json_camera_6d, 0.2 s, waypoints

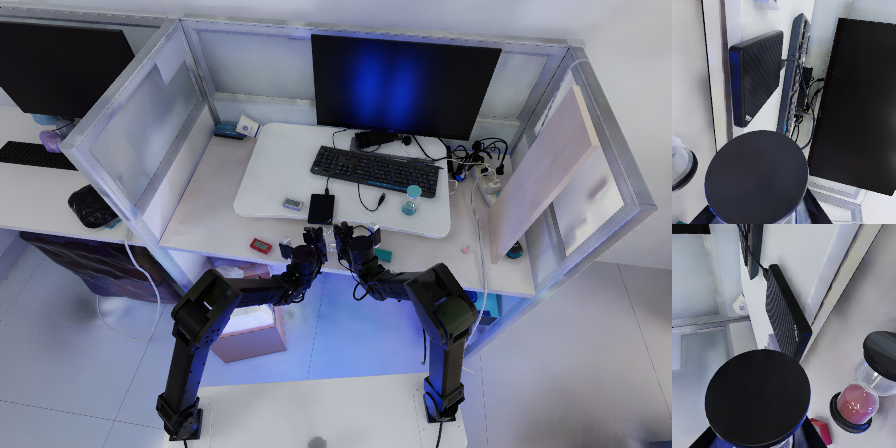R 2 25 1035, -41 -52 75, 13 78 61, 34. L -43 31 1038, 24 -62 74, -12 -78 -62, 35. Camera 989, 0 -57 -82
{"right": {"position": [0.002, 0.025, 1.035], "rotation": [0.903, -0.344, 0.257, 0.127, 0.785, 0.607], "gripper": 0.034}, "left": {"position": [-0.043, 0.031, 1.038], "rotation": [-0.964, -0.059, 0.257, -0.117, -0.779, -0.616], "gripper": 0.035}}

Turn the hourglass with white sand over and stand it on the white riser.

{"right": {"position": [0.001, 0.025, 1.035], "rotation": [0.902, -0.347, 0.258, 0.128, 0.785, 0.606], "gripper": 0.019}, "left": {"position": [-0.043, 0.031, 1.038], "rotation": [-0.965, -0.059, 0.257, -0.117, -0.779, -0.616], "gripper": 0.020}}
